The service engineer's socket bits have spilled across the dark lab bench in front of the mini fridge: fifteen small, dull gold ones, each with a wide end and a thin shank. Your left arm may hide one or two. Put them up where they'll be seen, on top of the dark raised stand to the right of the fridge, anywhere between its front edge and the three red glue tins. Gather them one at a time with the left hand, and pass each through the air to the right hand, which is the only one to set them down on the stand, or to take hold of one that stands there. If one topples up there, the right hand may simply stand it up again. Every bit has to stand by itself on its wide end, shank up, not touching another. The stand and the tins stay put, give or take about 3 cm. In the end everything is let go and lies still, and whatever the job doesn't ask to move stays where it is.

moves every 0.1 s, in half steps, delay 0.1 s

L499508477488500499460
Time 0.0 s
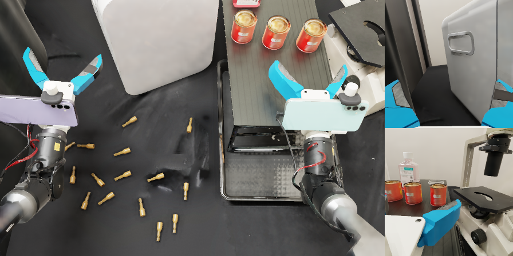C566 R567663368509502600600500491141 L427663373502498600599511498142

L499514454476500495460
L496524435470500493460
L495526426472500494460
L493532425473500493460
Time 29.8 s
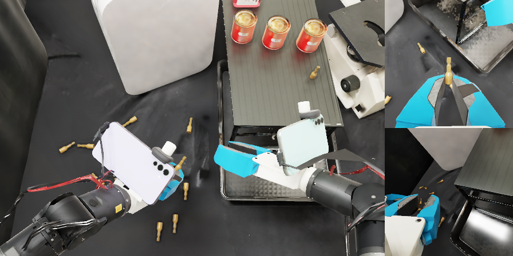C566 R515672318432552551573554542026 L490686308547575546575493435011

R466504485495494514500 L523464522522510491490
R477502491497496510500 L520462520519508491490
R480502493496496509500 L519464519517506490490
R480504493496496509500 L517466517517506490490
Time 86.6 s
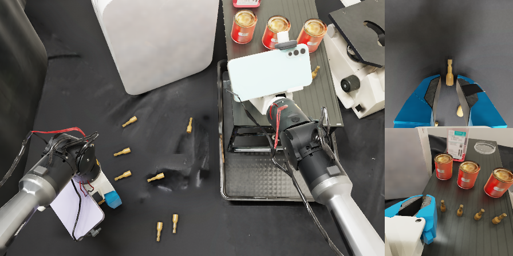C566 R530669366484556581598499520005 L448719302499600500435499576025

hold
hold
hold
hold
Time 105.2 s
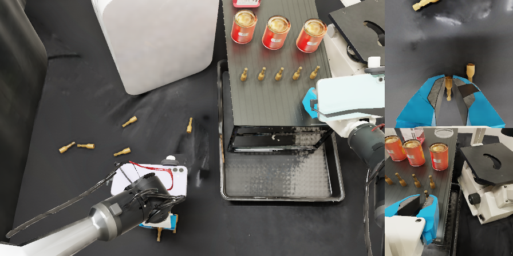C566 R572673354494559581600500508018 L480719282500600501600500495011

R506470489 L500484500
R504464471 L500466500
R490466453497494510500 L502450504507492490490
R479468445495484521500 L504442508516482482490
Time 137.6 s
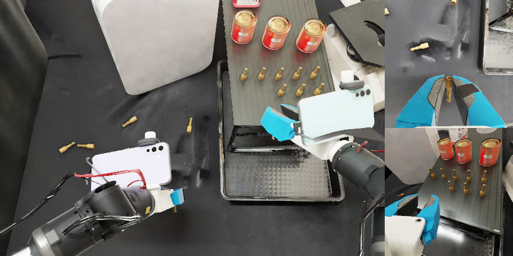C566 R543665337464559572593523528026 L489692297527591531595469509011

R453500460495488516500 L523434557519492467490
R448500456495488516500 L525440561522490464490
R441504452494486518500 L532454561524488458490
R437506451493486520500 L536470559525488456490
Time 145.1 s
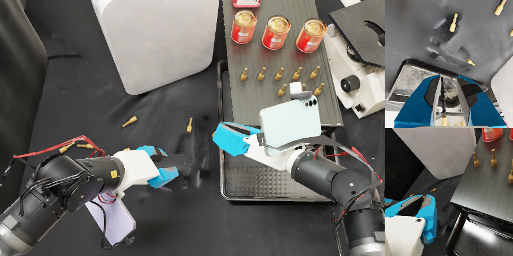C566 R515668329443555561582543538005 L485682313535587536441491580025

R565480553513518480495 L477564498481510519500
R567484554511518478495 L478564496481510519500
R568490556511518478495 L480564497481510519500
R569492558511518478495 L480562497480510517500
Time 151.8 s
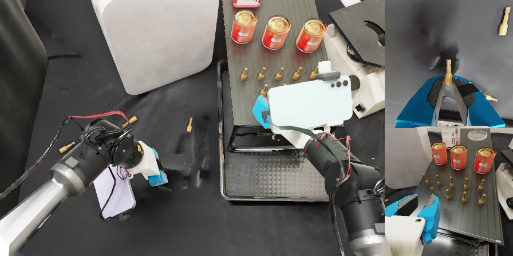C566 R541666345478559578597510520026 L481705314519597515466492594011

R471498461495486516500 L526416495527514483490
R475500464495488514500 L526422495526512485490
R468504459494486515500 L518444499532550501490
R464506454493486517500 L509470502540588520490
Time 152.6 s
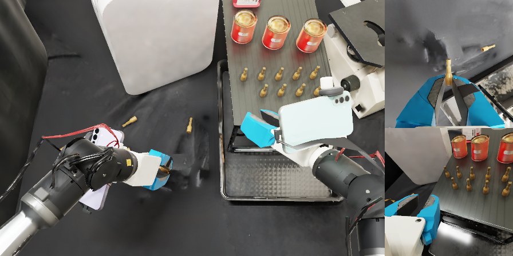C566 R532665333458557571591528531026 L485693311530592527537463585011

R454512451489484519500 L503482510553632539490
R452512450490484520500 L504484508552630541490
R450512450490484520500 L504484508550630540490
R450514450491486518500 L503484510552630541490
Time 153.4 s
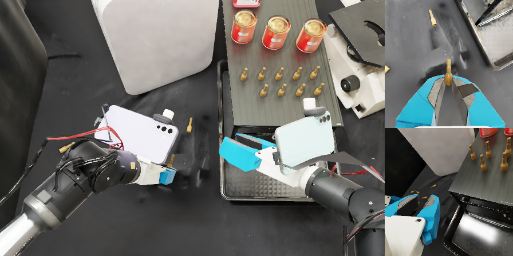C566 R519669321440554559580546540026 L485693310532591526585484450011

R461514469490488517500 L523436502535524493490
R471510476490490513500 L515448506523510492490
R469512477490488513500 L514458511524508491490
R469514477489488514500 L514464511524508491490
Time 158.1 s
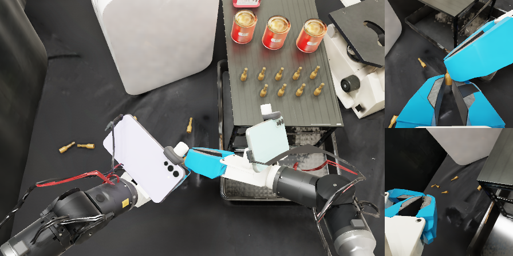C566 R498678317422546543563564544006 L494683312550572549568502427011

R502500501501500498495
R502500501501500498495
L500500500500500500516
L499500502500500500516
L499500502500500500512
hold
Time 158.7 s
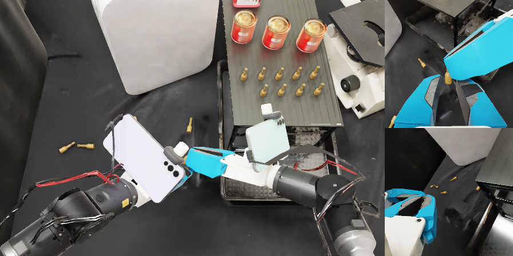C566 R498678318423547543563564544005 L494683312550572549568502427025

R498498496
R500496497
R507488498 L490490490
R514480498 L481476481
R524468511505506494495 L477476483489492502500
R528460523511512486495 L474486488475482504500
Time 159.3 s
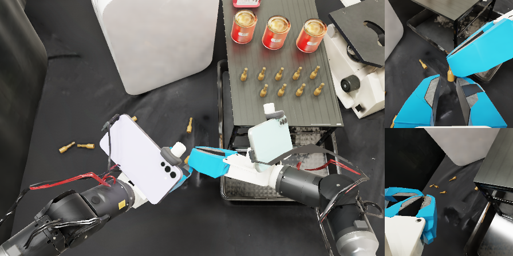C566 R500677318424547544564562544005 L493680312551571550569502427025

R537458537514518481495 L478510509466474505500
R546462552515522479495 L480534527461470506500
R551468555514520478495 L486556539462470507500
R552472558514518478495 L491564543464472508500
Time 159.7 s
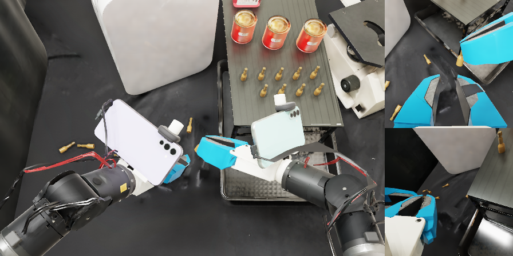C566 R506670322432551553573552544005 L492677315544577546577494437025

R553474559513518480495 L496564546468474506500
R553476559513518480495 L497564548471476506500
R555480560513518480495 L498564546474476505500
R554486562510518480495 L499564544474478505500
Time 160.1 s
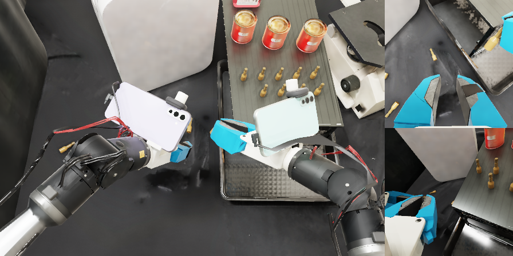C566 R514665330444554562583539541005 L492685325536584541585488449025

R554492565510518480495 L501564543474478505500
R553494566510518480495 L499564544475478507500
R553498569509518477495 L502568541475476507500
R550498567511518478495 L500566537475476507500
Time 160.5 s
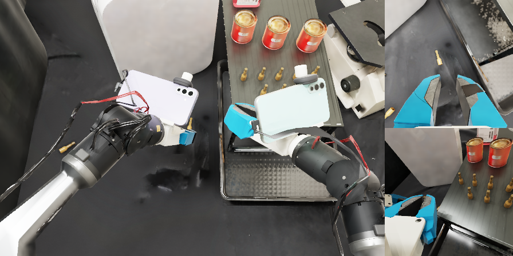C566 R522663339456557569590526536005 L494692334531588536591484461025

R536498552509514484495 L495552521480482507500
R530502547509514484495 L489548514481482509500
R524502545507512483495 L489544512482484507500
R522502544507514483495 L489544512484484508500
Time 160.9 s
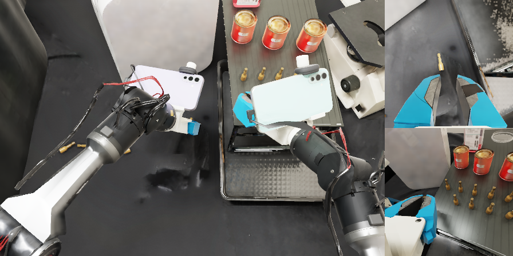C566 R527664345466558574594515531005 L496699340526591532594483472025

R522500541508512486495 L487542508484486508500
R515498534507510490495 L484536501487488508500
R509498529508506493495 L484532498487490508500
R504500528508506493495 L485532496487488508500
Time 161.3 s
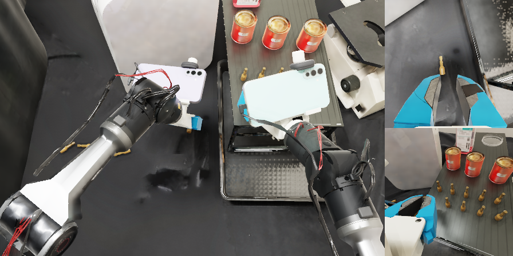C566 R530665349475559577596507526005 L497702343523593529596483479025

R503500527509506492495 L485532496486488509500
R503504527507506490495 L484534495486486509500
R502508524506506489495 L484534495486488509500
R500508520505504494495 L484528491488490509500
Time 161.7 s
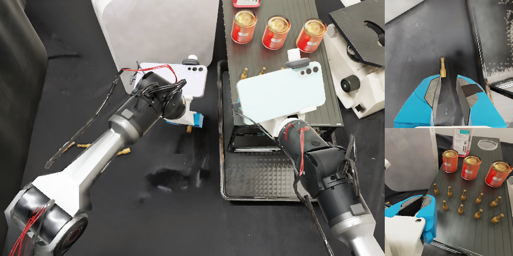C566 R531665352480558579597502523005 L498705345520594527597483485025

R498504516 L485524486490494507500
R498500513 L484520485492496507500
R497500510 L484518485494498505500
R496502509 L485518486494498505500
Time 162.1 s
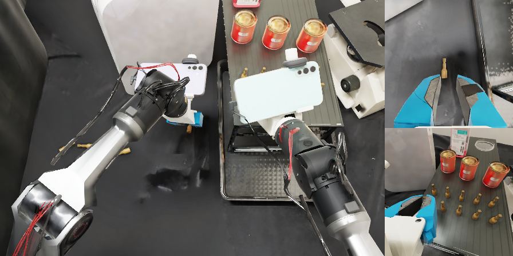C566 R531665353483557580598499521005 L497706346518595526598484488025

R497502508 L485518486494500505500
R499502504 L488516486494500505500
L490514487495500504500
L492510491
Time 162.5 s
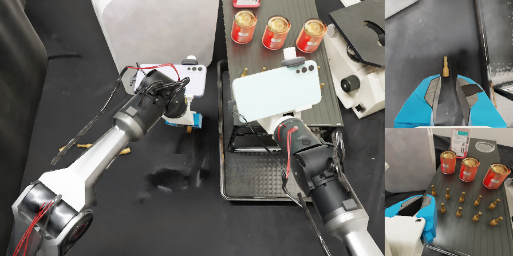C566 R531666354483556581598499522005 L496707345517595524598485489025

L495506496
hold
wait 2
R500506500 L504514505
R499512502 L506528509
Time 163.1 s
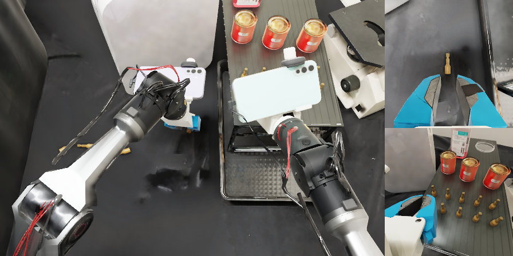C566 R531666354483556581598499522005 L496708343516596523598486489025

R499514502 L508534513499500502500
R500512500 L511532516
R500510500 L511524516
R500506500 L513512520
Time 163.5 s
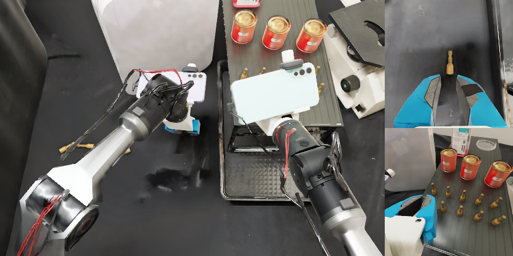C566 R531668354482557580598499522005 L495714343514597520599488489025

R502504501 L513508520505500496500
R500504503 L511512518
R500504503 L511514516
R500504500 L509514514
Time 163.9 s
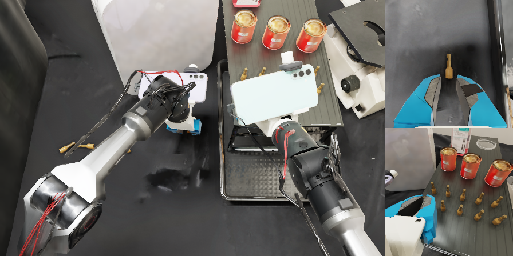C566 R531669354482557581598499522005 L496717344514597521599488489025

L508508513
L507502510
L507498510
L506498509
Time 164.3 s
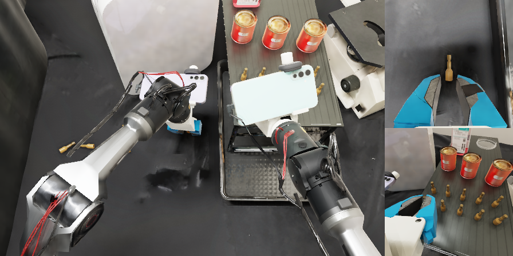C566 R531669354482556581598499522005 L496718345514597521599488489025

L507498510
L507498510
L506496509
L504498505
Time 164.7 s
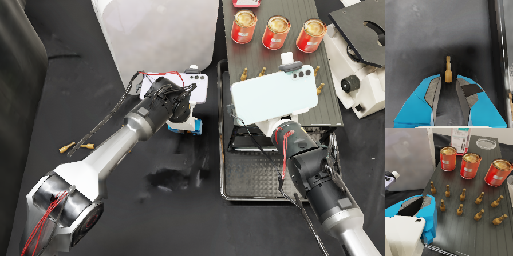C566 R531669354483556581598499522005 L497718345515597521599487489025

hold
hold
hold
hold
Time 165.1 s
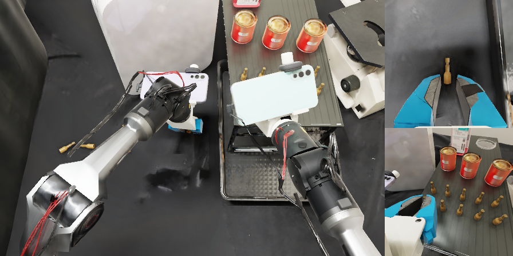C566 R531669354483556581598499522005 L497718346516596522598487489025

R500500500497502500514 L500502500500500500486
R500500500497502500514 L500504500500500500486
R500500500500500500510 L500504500500500500487
L500504500500500500494
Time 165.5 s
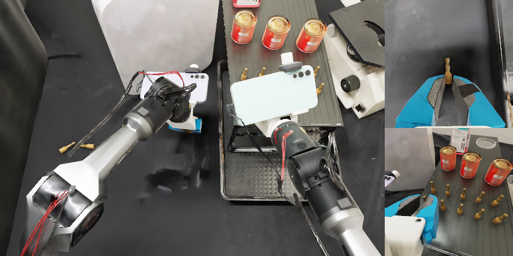C566 R531670354483557581598499521017 L497718346516596522598487489011

hold
hold
hold
R502484484 L496484495
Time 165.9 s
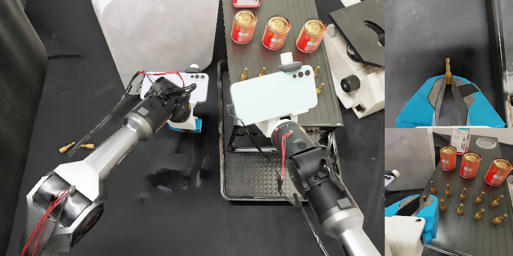C566 R531670354483557581598499522018 L498718346516596522598486489010

R507472468 L495466494
R507466453493498512500 L494450488508510496491
R506466445489494524500 L494434481516520492491
R495476436483492533509 L497418470525528486491
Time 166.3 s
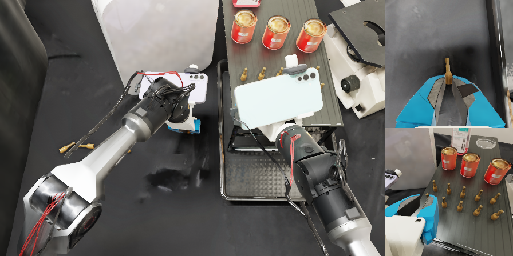C566 R532667349481558579597502522018 L496716344516596523598487487010

R482480430483490537509 L502410464530532483491
R479486447487490528500 L509430474524522485491
R477492451489492524500 L511432468522520487491
R474498448488492523500 L511430458524522488491
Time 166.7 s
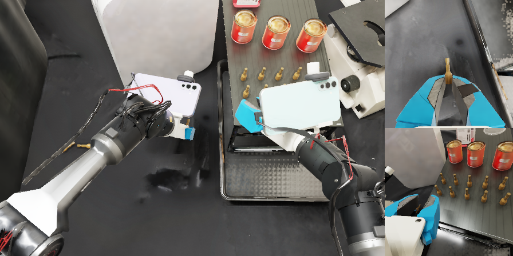C566 R530664341467559574595521525026 L494706339525592531594484471010

R477502451489492522500 L511434456521522488491
R475506447486492522500 L515428449524524488491
R472508444486492522500 L516424445527524487491
R472508447487492520500 L516430447524522488491
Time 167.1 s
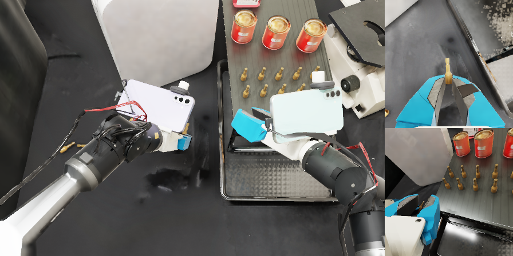C566 R527665334458559569591533526026 L493698332533587538590484459010

R466510445486492522500 L518430446527522487491
R463512443482492524500 L518426441530524487491
R467510451485492521500 L517438450527520487491
R464512448483492523500 L518440456530522490491
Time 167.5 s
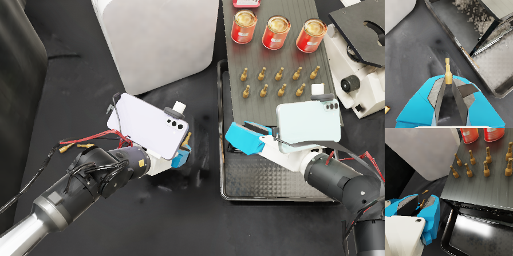C566 R523667327450559563585545526026 L493690322542580544583486447010

R461512449483490523500 L519444461530520490491
R466510455485492521500 L517450467527518490491
R465510459485492521500 L518456479526516492491
R466510465486492519500 L518464486526516492491
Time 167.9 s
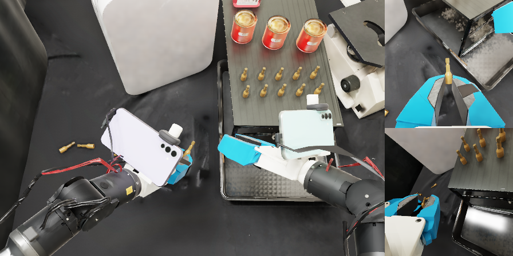C566 R519669321442559556579556524026 L495685316549572549577489437010

R468510469486492519500 L519468491525514493491
R471510471485492516500 L518468493522512494491
R476512475486494515500 L516468495519510494491
R481510481489496512500 L514470498515508494491
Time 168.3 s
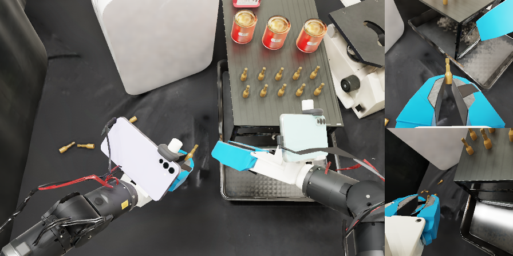C566 R515670318436556552574563523026 L496684314554566552573495431010

R482510484489496512500 L514474501515508494491
R480512483486494512500 L518478503518508493491
R477512483485494514500 L519478504520510493491
R479512482485494514500 L519478504519510491491
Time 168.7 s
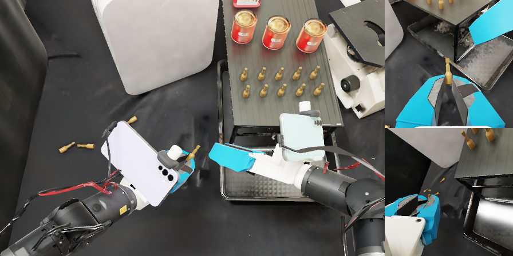C566 R513671317433556549571567521026 L497684314556563554570499429010

R484508485489496512500 L518474503515506494491
R488506486491496508500 L513472502509504494491
R491504488495496506500 L510472503505502494491
R491504488494496505500 L510472503506502495491
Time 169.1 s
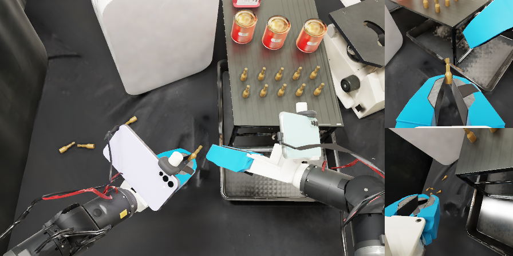C566 R512672317431555547569570520026 L498684314558560555568502427010

R491502488495498504500 L512472501506502495491
R491502488494498505500 L508476503505500494491
R493502490496498505500 L506480502
R493502492 L506486502
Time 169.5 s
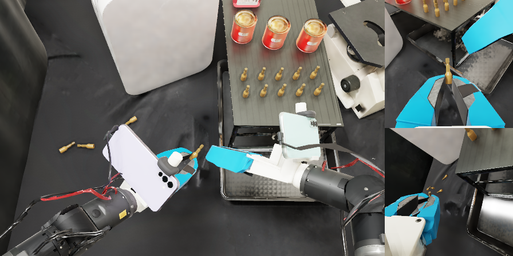C566 R511672316430555545568571520026 L498682314559558556568502427010

R497500498 L504494501
hold
hold
hold
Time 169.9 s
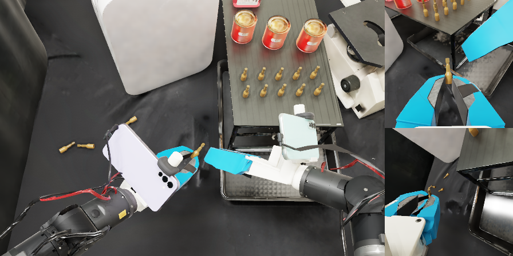C566 R511673315429554544567572519026 L499681315560557557567502426010

hold
R490506510
R484512518
R481514523
R484514525
R490510520
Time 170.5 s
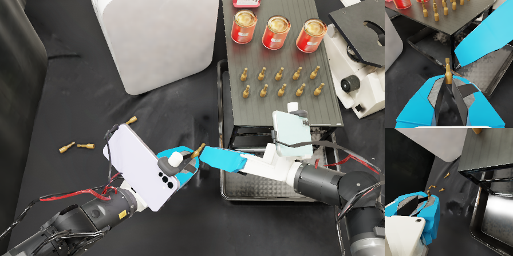C566 R508674317428554543566572520026 L499681314560557556567502426010

R491510516
R490508513
R489510512
R488512513
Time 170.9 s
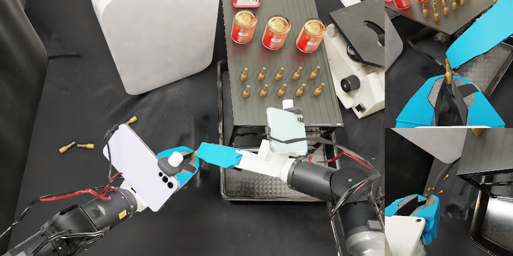C566 R506676319428554544566572519026 L499681314560557556567502426010

R490512513
R496508509501502498473
R500504507501502498473
R501502506501502498487
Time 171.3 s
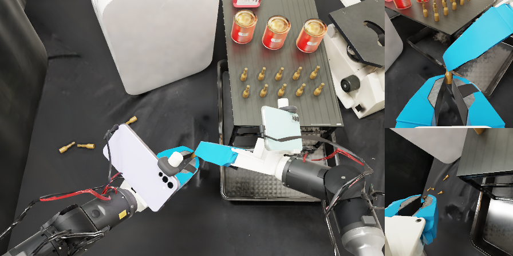C566 R505677320428554544566572519009 L499681314560557556567502426010

R502502504501502498495
R502502504501502498495
R500502503500502500495
hold
hold
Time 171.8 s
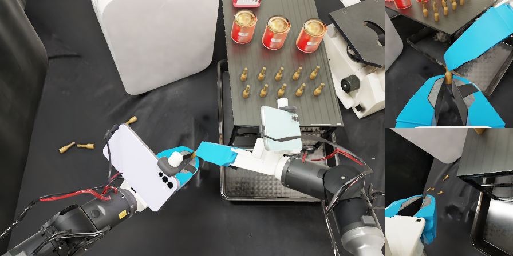C566 R504677320428554544566572519005 L499681314560557556567502426010

hold
hold
L500498500500500500517
L500498500500500500517
L500498500500500500513
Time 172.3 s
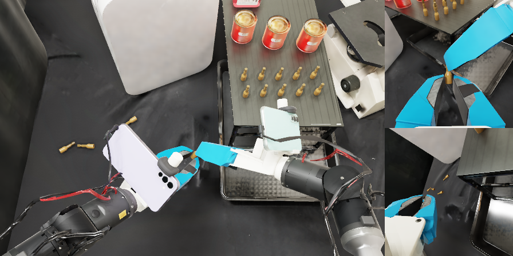C566 R505677320429554545567572519005 L499681314560557556567502426019

hold
R498498496
R498498496
R498498496
R505490496 L487492490
R514482495 L477482481
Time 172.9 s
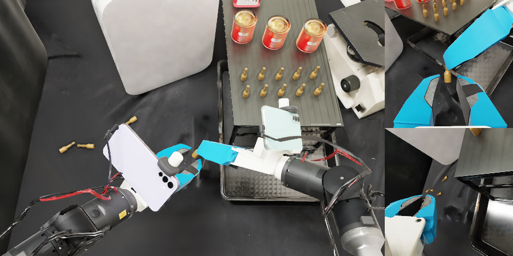C566 R505677321429554545567572518005 L499681314560557557567502426026

R528474503505502494495 L474484478487492498500
R537472510511506486495 L474494481475484494500
R546470514514508481495 L470504487464474491500
R553470516517510480495 L467508491460470490500
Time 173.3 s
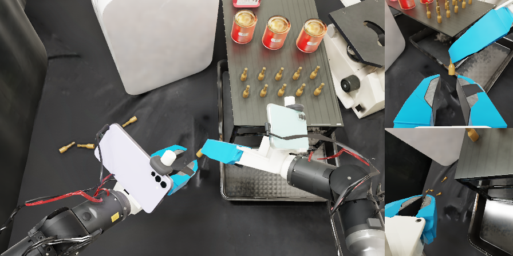C566 R508675321431556546569570519005 L497677312559558556570497429026

R557472520516510482495 L459512495458468489500
R556474519516510482495 L454516498458466489500
R554476518513508482495 L450524500458466489500
R555478516513508482495 L447528501457464491500
